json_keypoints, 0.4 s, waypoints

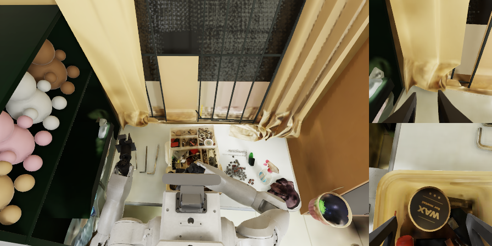R 356 84 122, -6 55 -83, 99 12 1, 76. L 555 366 332, 98 14 -16, 14 -99 0, 23. Camera -89 -1 1424, 56 3 -83, 2 -100 -2
{"right": {"points": [363.0, 17.3, 221.8, 308.6, 78.1, 121.6, 403.6, 89.3, 122.5]}, "left": {"points": [437.7, 349.0, 351.8, 558.0, 344.5, 332.4, 551.8, 387.5, 332.3]}}

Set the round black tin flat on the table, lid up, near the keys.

{"right": {"points": [360.9, 25.7, 170.4, 304.0, 85.5, 70.7, 400.0, 98.9, 71.0]}, "left": {"points": [437.6, 349.2, 351.5, 557.9, 344.2, 332.2, 551.8, 387.6, 332.1]}}
